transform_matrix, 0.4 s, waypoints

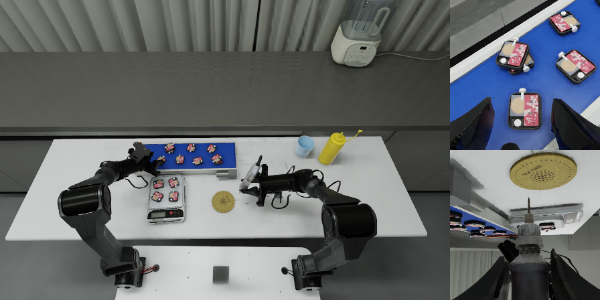R 263 -90 129, 16 84 -52, -98 18 0, 33. L 404 272 92, 65 -39 -65, -61 -78 -15, 48. Camera -133 -25 933, 57 1 -82, 1 -100 0
right matrix: -0.096 -0.983 0.156 0.263 -0.506 0.183 0.843 -0.090 -0.857 0.002 -0.515 0.129; gripper: 0.033
left matrix: 0.445 -0.611 0.655 0.404 -0.490 -0.778 -0.393 0.272 0.750 -0.146 -0.646 0.092; gripper: 0.048

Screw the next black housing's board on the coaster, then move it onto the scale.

right matrix: -0.094 -0.985 0.147 0.263 -0.507 0.174 0.844 -0.090 -0.857 0.005 -0.516 0.129; gripper: 0.008
left matrix: 0.382 -0.625 0.680 0.420 -0.470 -0.766 -0.439 0.267 0.796 -0.152 -0.586 0.114
